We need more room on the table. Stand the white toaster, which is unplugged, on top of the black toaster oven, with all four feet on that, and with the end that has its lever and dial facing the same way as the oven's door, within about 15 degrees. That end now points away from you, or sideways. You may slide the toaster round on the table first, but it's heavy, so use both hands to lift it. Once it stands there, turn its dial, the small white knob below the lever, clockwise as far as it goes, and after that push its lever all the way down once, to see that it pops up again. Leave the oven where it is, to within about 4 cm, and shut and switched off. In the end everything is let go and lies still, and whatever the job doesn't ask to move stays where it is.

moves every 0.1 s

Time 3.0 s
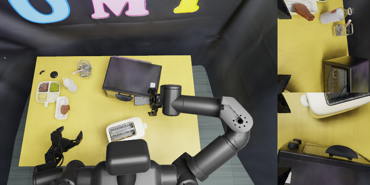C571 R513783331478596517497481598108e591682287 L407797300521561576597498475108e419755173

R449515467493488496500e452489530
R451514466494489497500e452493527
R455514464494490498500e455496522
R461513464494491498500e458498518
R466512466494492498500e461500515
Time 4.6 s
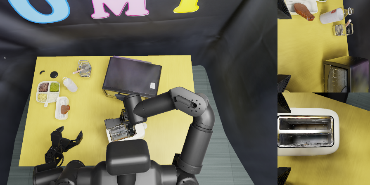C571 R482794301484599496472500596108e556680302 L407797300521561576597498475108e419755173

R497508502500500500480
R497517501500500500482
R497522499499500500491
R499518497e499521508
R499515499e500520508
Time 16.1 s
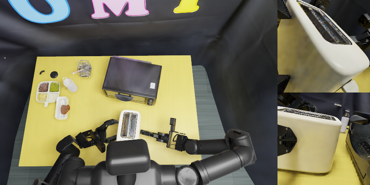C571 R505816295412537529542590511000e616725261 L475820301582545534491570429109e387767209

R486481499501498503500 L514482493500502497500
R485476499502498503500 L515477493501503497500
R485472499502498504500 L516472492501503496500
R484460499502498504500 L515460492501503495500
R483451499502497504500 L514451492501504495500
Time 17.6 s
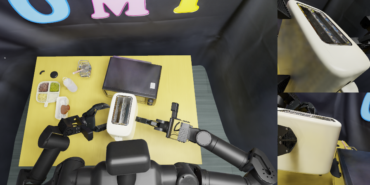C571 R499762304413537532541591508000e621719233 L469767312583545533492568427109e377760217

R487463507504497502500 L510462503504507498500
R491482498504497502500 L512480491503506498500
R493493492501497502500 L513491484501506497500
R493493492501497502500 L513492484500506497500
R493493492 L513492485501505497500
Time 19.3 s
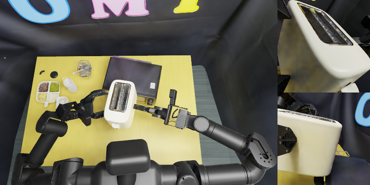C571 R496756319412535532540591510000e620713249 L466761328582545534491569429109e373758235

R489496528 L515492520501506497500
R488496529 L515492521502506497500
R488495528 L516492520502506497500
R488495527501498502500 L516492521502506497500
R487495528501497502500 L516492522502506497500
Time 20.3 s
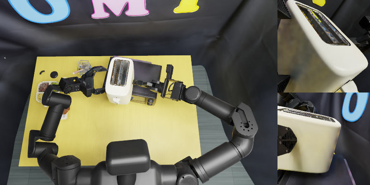C571 R495760357413536534541591510000e607704279 L465763364583546532490569428109e385761266

R482491526501496503500 L517493525503505498500
R481490524501496503500 L517493523502505498500
R481489513501496503500 L518491511502505497500
R480488508501496503500 L518491507502505497500
R479487506501496503500 L518493507502505498500
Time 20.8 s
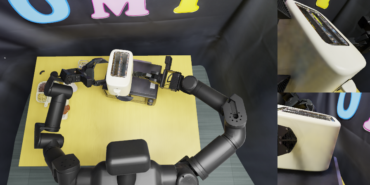C571 R494762370413537534542590509000e599704287 L464764376583546532489569428109e391759277

R478486506501496504500 L518492507502505498500
R478485503501495504500 L519491504502505497500
R478486501501495504500 L519492502502505497500
R477485499501496504500 L520492500502504498500
R477485496501496504500 L520491498502504498500
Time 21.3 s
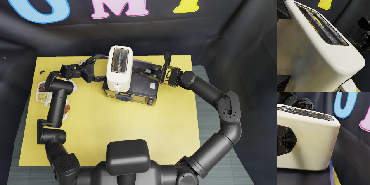C571 R494763376414536535542590509000e595705291 L464765382583546532489569428109e395757281

R476484495501495504500e493505506 L520491497502505497500
R476484495501495504500e493506506 L520491497502505497500
R476484494501495504500 L520491497502505497500
R476484494501495504500 L520491497503505498500
R475484491501495504500 L520492495503505498500
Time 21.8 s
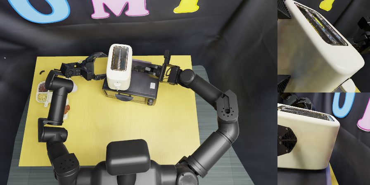C571 R493764379414536536542590509000e594707293 L463765384583546532490569428109e396756284

R476483489501495504500 L521491493502505498500
R476482488501494504500 L521491492502505497500
R475482488501494504500 L521491492502505497500
R475482488501495504500 L520492492502505497500
R475482488501495504500 L521491491502505497500
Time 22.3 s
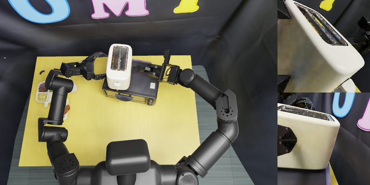C571 R493764379414537535542590509000e593707293 L463765385583546532490569428109e396756284

R475482488501495504500 L521491491502505497500
R475482487501494504500 L521490491502505497500
R475482487501494504500 L521490491502505497500
R476482487501495505500 L521491491502505497500
R476481487501495505500 L521490491502505497500
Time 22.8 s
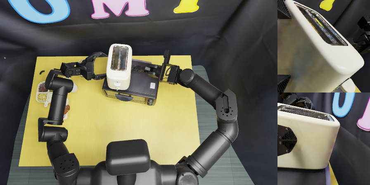C571 R493764380414537536543590509000e593707293 L463765385583546532490569428109e396756284

R475481487501494504500 L521490491502505497500
R475481487501494504500 L521490491502505497500
R476481487501495505500 L521490491503505497500
R476481488501495505500 L521490491503505497500
R475482487501494505500 L521491491502505497500
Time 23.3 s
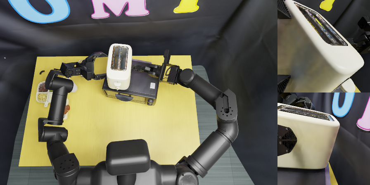C571 R493764380414537536543590509000e593707293 L463765385583546532490569428109e396756284

R475481486500494504500 L521491491502505498500
R475482487501495504500 L521491491502505498500
R475481487501495504500 L521490491502505497500
R476482487501494505500 L521490491503505497500
R476481486501494505500 L521491490503505497500
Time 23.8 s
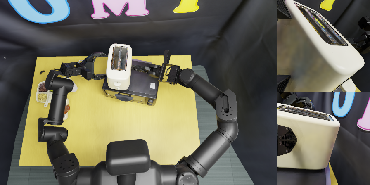C571 R493764379414537535542590509000e593707293 L463765385583546532490569428109e397756284

R476482487501495504500 L521490490503505497500
R474482486501497503500 L521491491502508496500
R472480484500499502500 L519492493502510495500
R472478482500500502500 L519493495502510495500
R472478482501499502500 L519494495502510495500
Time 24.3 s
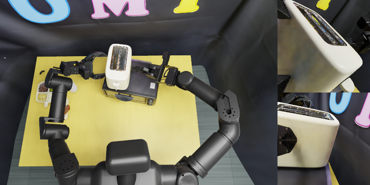C571 R492765379418541540546588505000e595706292 L462766385586543527488569429109e399754287

R471478482501499502500 L519493494502510495500
R473481485501497503500e501504500 L520495494502507496500
R474482486502495505500e499507502 L521496494502505497500
R476484487502494505500 L522496493502505497500
R477486487501494504500 L522497493502506497500
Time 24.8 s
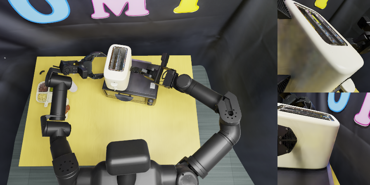C571 R491765378420542542548588504000e596708291 L461768386588542524487569428109e401753290

R477486487501494504500 L521496493503505497500
R476486488502495504500 L520496493503505498500
R476488488502495504500e497507503 L520497493503505498500
R500500500500500500500 L500500500500500500500
R500500500500500500500 L500500500500500500500
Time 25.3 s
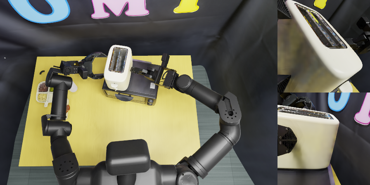C571 R491766378420542542548588504000e596708291 L462768386588541524487569429109e402752291

L502499499
L502499499
L502499499
L502499499
R509499498 L488499500500496497500
R519499496 L474499501500492495500
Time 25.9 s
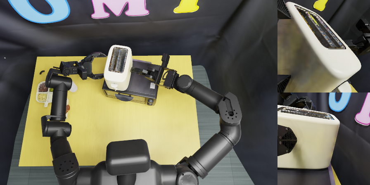C571 R493766377419542542548588504000e597708290 L460767386588538527491570430109e401754288

R531495496500500500532 L469502496499487493500
R536492495500501500532 L475503491499484491500
R525493499500501500527 L487505489499490495500
R523491497500500500540 L486506485499490495486
R526488494500500500540 L482502484500485491486
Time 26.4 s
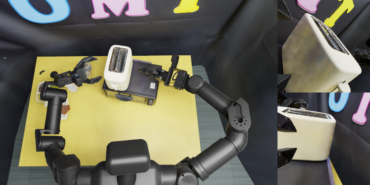C571 R506763374419542541548588504045e603707283 L450767382584527547516570431103e391763270

R527487499501502500540 L478509475499483490474
R519491499500501500540 L481510470498483491480
R508496498500500500540 L484510467498483491473
R505499501500500500531 L487510464499483490481
R502500500500500500518 L491512462499483490472
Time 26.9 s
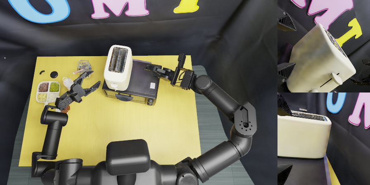C571 R512759374419542542547588504100e607706279 L443769370571513569546565439070e387772242

R501501500500500500508 L494513462498483491480
L501514463498483490474
L505514463498484490483
L513515466498484490489
Re501506499 L518515469499483490500
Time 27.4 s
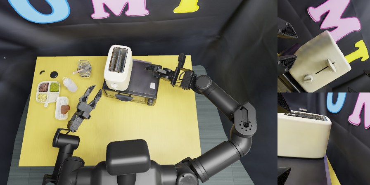C571 R512760374419542542548588504108e607706279 L444774352546502589575553460039e400777212

Re502506499 L516511479498491493500
L521512485498492494500
L523510489499489494500
L530513486498491492500
L524509491499493494500
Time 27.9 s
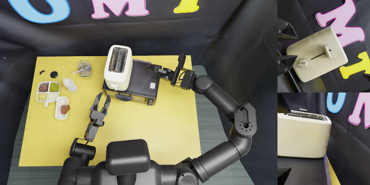C571 R512760374419542542547588504108e607707279 L455779345530499596586544474038e415779201

L521508495499494496500e501501501
L518508498499495497500e493501506
L518506498499498498500
L514505499499498498500
L509505499
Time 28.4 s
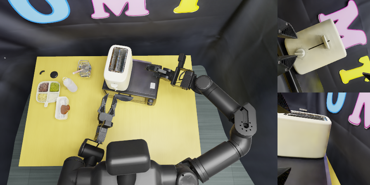C571 R512760374419542542547588504108e607707279 L463781344522498597590539480038e417780202

L507504499500498499500e490501507
L505504500e486501509
L508505499499500500500
L506504499499499500500
L506504499499498499500
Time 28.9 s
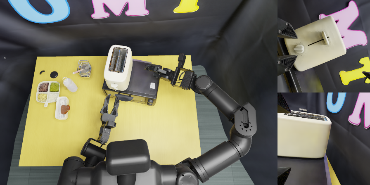C571 R512760374419542542547588504108e607707279 L465782344519498598591538483038e415780204

L504504500e493501507
L502503500e490500507
L501502500
hold
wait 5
L503499507
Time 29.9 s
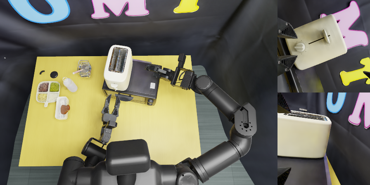C571 R512760374419542542547588504108e607707279 L466782345519498598591537483038e414780206

L505499513500499500500
L506497513
L504498510e497505515
L502499509e492503515
L502500508
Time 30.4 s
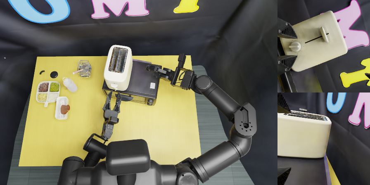C571 R512760374419542542547588504108e607707279 L468782349518498598592537484038e414783212

L502500506
L501501506
L501500506
L502500506e494501511
L502500505e493501511
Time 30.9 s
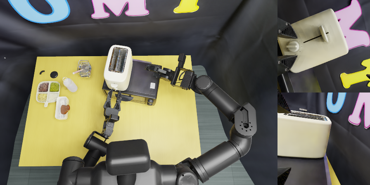C571 R512760374419542542547588504108e607707279 L468782352517498598592537484038e414784215

L501500503500500501495
L500500501500500500495
L500500500500500500492
L500500500501500500492
L500500500500500500492
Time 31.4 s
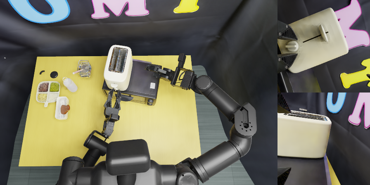C571 R512760374419542542547588504108e607707279 L469782353518498598592537484029e413784217

L500500500500500500492
L500499500500500500492
L501499500500500500492
L501500500500500500492
L501500500500500500495
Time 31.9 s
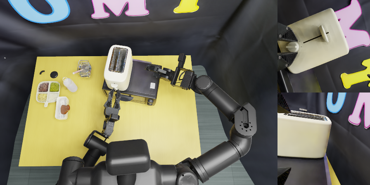C571 R512760374419542542547588504108e607707279 L468782353517498598592537485024e413784217

L501500500500500500495
L501500500500500500506
hold
hold
hold
L500500500503500513500
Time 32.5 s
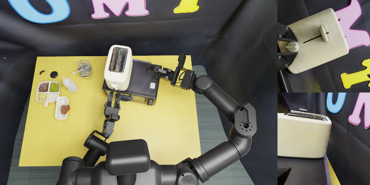C571 R512760374419542542547588504108e607707279 L469782353517498598590541485025e412784217

L500500500505500526500
L500500499505500529500
L501500499505499528500
L501500500505499528500
L501500500505500527500
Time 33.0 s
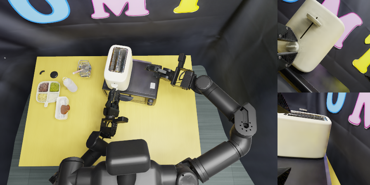C571 R512760374419542542547588504108e607707279 L469782353517498599559580492024e405782224

L501500500504500525500
L501500500504500525500
L501500500504500524500
L501500500505500523500
L501500500505500522500
